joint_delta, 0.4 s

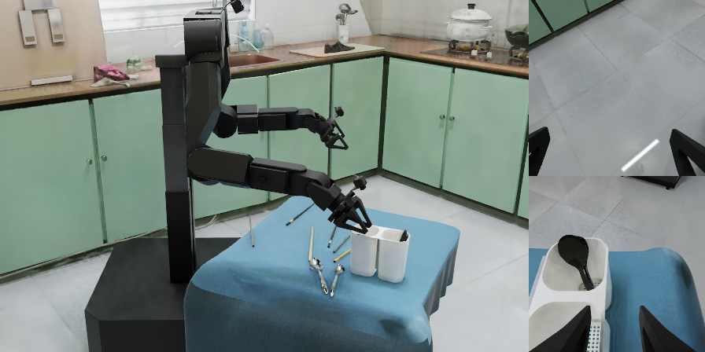R joints -3 29 -8 -77 -31 -11 30, 556 -516 158, 75 -33 -58, -42 -91 -2, 38. L joints 6 -8 0 86 0 0 -36, 604 268 159, 82 9 -56, 0 -99 -15, 99. Torso joints 115. Base. Camera 262 -2027 856, 2 94 -34, 100 -2 0

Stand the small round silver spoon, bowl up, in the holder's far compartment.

R500469480468527366623489 B500500500
